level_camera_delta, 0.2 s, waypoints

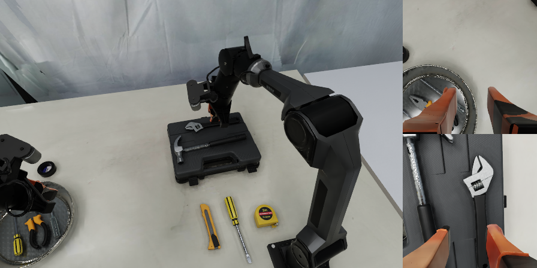R 45 566 522, -16 98 14, -14 -16 98, 35. L -327 511 246, 18 89 43, 92 1 -40, 32. Camera 717, 1 78 62, 100 -2 0

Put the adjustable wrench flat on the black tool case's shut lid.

R516484474501509502502 L500500500500500500499
